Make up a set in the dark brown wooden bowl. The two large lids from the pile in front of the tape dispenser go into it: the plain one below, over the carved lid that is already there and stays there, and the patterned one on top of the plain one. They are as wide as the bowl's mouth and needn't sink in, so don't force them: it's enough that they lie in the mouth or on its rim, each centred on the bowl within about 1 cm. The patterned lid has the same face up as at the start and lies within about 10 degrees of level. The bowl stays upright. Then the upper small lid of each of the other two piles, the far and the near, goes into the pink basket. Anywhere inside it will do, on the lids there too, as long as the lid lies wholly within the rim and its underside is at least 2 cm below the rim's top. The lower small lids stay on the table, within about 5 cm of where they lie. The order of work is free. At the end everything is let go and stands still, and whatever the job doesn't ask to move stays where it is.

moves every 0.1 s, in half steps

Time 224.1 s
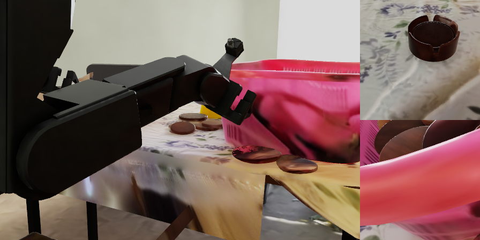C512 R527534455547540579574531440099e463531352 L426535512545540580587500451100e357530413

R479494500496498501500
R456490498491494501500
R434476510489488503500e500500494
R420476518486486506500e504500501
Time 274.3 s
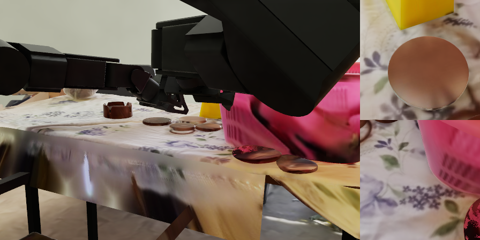C512 R513534447526565571594499466099e535495349 L498551525564558551562499422100e401512461

hold
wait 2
L513506500
L521512500
L527518500
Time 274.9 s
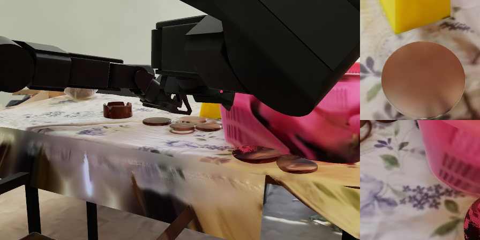C512 R513534447526565571594499466099e535495348 L501551526565556551562498422100e404511462

L525522502
L521528500
L518530502
L515530505
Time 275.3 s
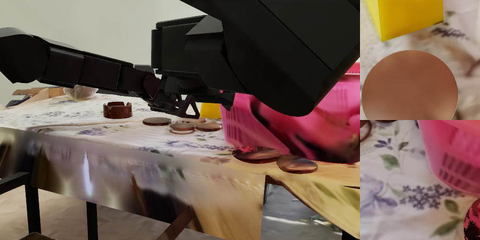C512 R513534447526565571594500466099e535495348 L506554527565556551562498422100e410506464

L513526506
L505520504
L503516503e515476518
L505512504e517472518
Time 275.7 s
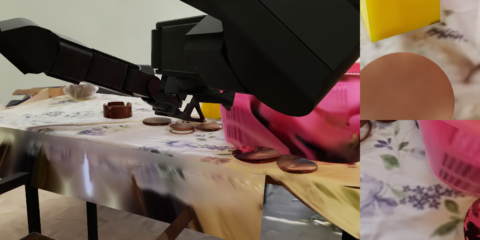C512 R513534447526565571594500466099e535495348 L509557527566557550562497422100e415502466

L501508509506502506500
L499508508
L503512503
L504512506
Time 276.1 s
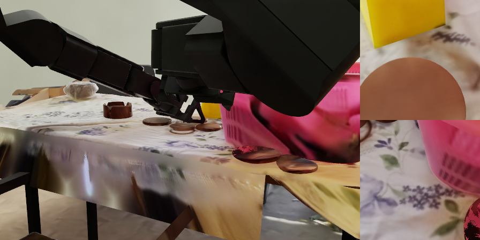C512 R513534447526565571594500466099e535495348 L510557529565556551562499422100e418497468

L503510509
L496510505
L491512501
L492510499
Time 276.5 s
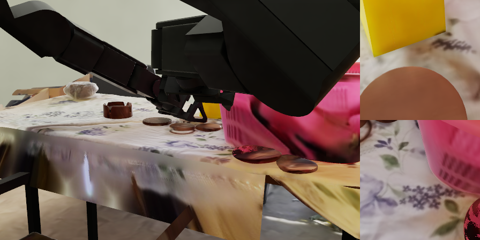C512 R513534447526565571594500466099e535495348 L511557530565556551562500421100e422493470

L492510499
L492512498
L492510498
L492510498
L494506498
L494506500
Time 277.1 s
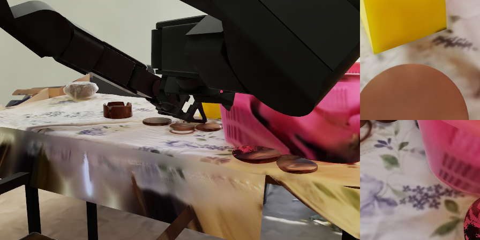C512 R513534447526565571594499466099e535495348 L511558530565557551562500421100e422493470

L494506500
L494506500
L494506500
L494506500
L494506500
L494506500
L494506500
L496506501
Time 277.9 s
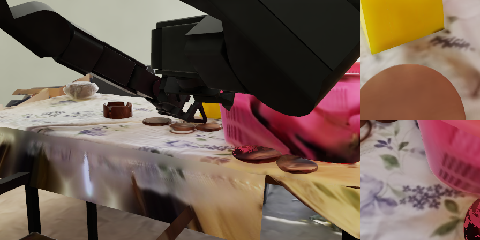C512 R513534447526565571594500466099e535495348 L511558530565556551562499421100e422493470

L496506501
L496504501
L495504503
L496506501
L496506501
L495504503
L494504504
L495504503
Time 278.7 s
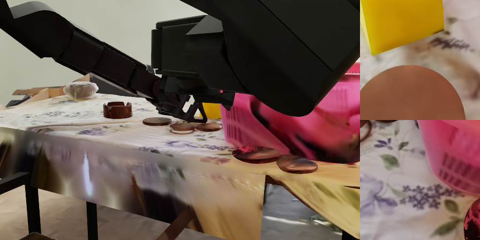C512 R513534447526565571594500466099e535495348 L511557530565556551562499421100e422493470

L489508507
L489510509
L484514510
L478518510496498505500
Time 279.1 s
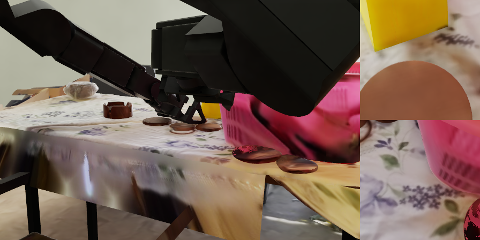C512 R513534447526565571594500466099e535495348 L510559530566556551562499421100e422492470

L485512508
L491504508e504488506
L489508507
L487510506504502508500
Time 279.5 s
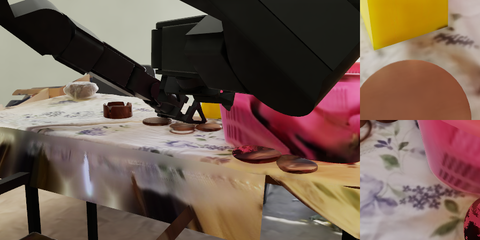C512 R513534447526565571594500466099e535495348 L510559530566555550562497422100e423491471

L487510506500500506500
L490508505
L487508506
L487508506
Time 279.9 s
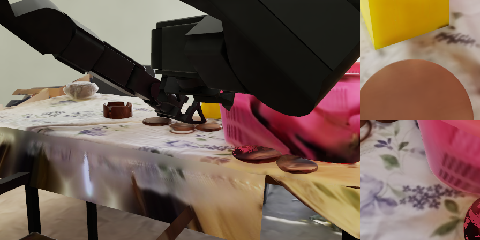C512 R513534447526565571594500466099e535495348 L510559530566556550562497421099e423491471

L492504506
L492504506
L492504506
L492504506
L492504506
L492504506
L492504506
L492504506
L492502506
L492504506
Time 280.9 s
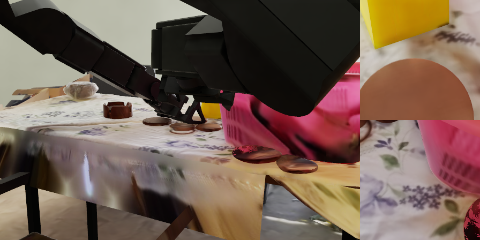C512 R513534447526565571594500466099e535495348 L510559530566557550562498421099e423491471

L494502506
L492504506
L493508502
L492506504
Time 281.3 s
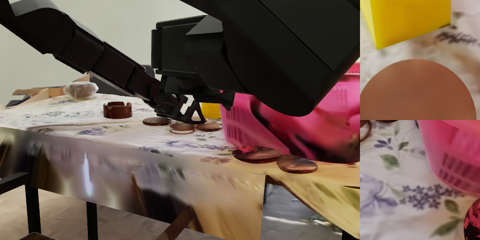C512 R513534447526565571594500466099e535495348 L510559531566556550562498421099e423491471

L493508502e496504499
L496506499
L496510494489492494500
L502502494
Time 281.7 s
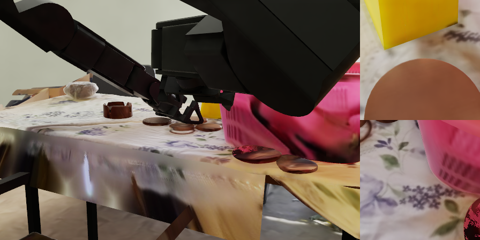C512 R513534447526565571594500466099e535495348 L509559532565557550561500421099e422491471

L501506492e500500500
L500506494e502498501
L496510494504506506500
L497504497
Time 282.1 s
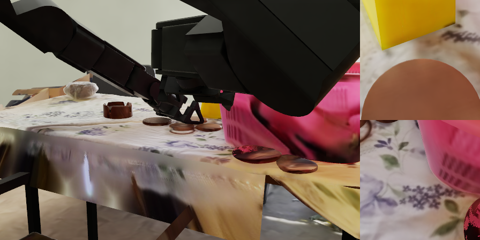C512 R513534447526565571594500466099e535495348 L509559532565557550561501421099e423490471

hold
L496506499
L496506499
L498504499
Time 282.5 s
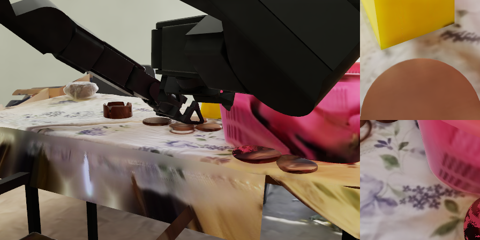C512 R513534447526565571594500466099e535495348 L509559531565556550561500421099e422491471

hold
L499504497
L497506495
hold
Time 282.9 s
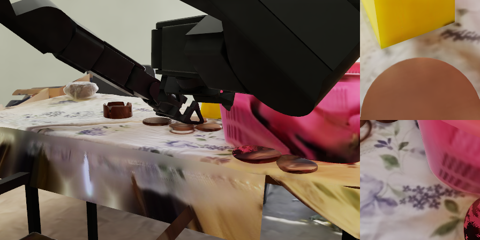C512 R513534447526565571594500466099e535495348 L509559531565557550561500421099e422491471

L499504497
L499506497
L499504497
L499504497
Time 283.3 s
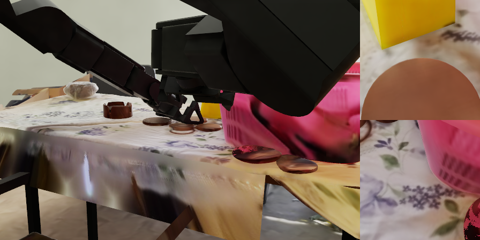C512 R513534447526565571594500466099e535495348 L509559532565557550561500421099e422491471

hold
hold
L501502498498498499460
L501502498498498499460
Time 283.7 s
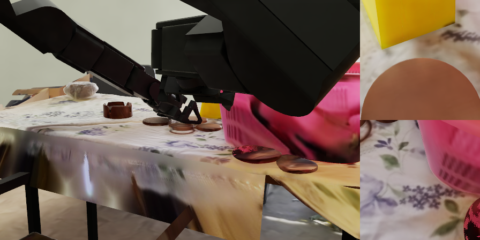C512 R513534447526565571594500466099e535495348 L509559532565557550561500421082e422491471

L501502498498498499460
L501502498498500499460
L501502498498500499460
L499504497498498499460
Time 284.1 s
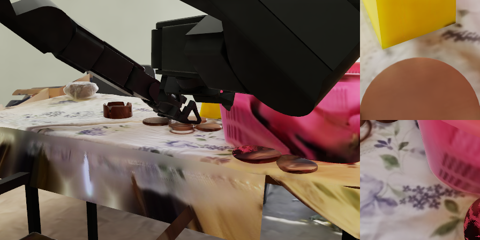C512 R513534447526565571594500466099e535495348 L509559532566556550561500421079e421492471

L494484492
L491460489
L471434480502500494490
L466398483503502497490
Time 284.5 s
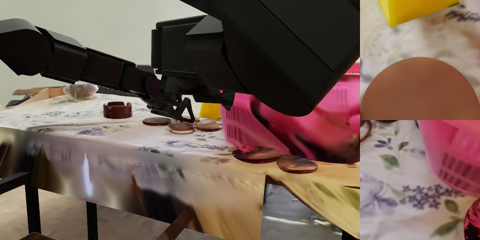C512 R513534447526565571594500466099e535495348 L503556528560564548563499422079e409503468

L457378478504504495490
L445372474504504495490
L429386473504504495490
L418402473501502496490
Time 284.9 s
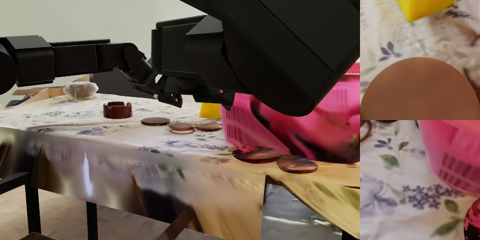C512 R513534447526565571594500466099e535495348 L489539522558568545561500421079e392512465

L422424481499500497490
L435436487501500496490
L439448488501500498490
L461464491
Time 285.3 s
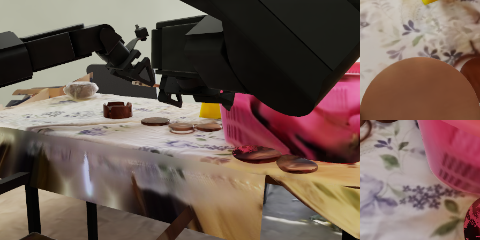C512 R513534447526565571594500466099e535495348 L476531519557570544561500421079e380515464

L455470496501500498490
L441472494497502501490
L423468498499500502490
L447476502
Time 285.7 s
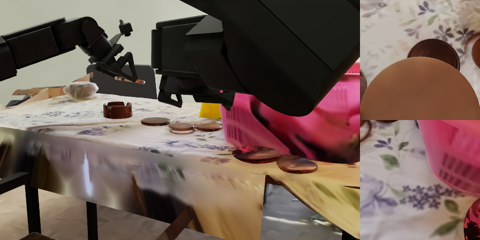C512 R513534447526565571594500466099e535495348 L464528519554573542562499421079e371515463

L456480500500500500490
L443484500497502501490
L419484510499500504490
L442488511
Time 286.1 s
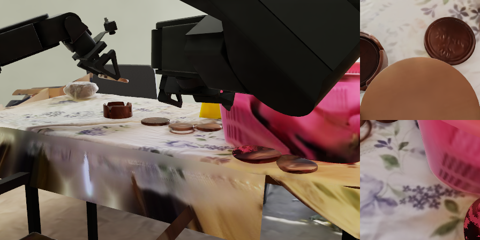C512 R513534447526565571594500466099e535495348 L452527520552576539561499421079e362514463

L458494514502500501490
L453502516500502500490
L426510528499498504490
L444506524
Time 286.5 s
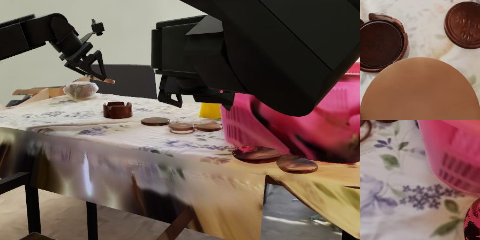C512 R513534447526565571594500466099e535495348 L443528523551577539561500421079e354511464

L467516531499498504490
L476532541497502503490
L463540557494498504490
L468518548
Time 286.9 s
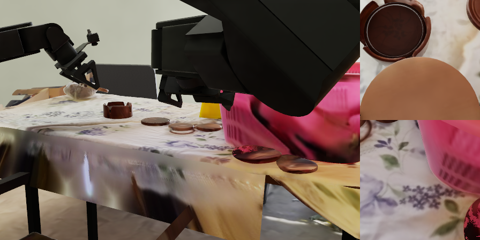C512 R513534447526565571594500466099e535495348 L437535529549579535560499420079e352509465

L490510543499496502490
L509512539
L512514540
L515516526499502502490
